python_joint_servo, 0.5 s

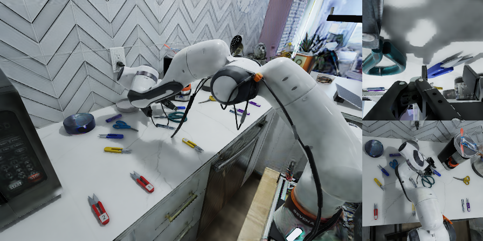R joints -1 51 2 -62 -46 88 124, 681 -183 16, -31 -70 -64, 92 -40 0, 52. Camera 152 512 478, 48 -70 -53, -81 -59 5
arm.servo_j([-0.010, 0.895, 0.040, -1.075, -0.803, 1.532, 2.158])
arm.gripper.move(0.052)

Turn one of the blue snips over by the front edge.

arm.servo_j([-0.009, 0.896, 0.035, -1.081, -0.805, 1.541, 2.156])
arm.gripper.move(0.000)
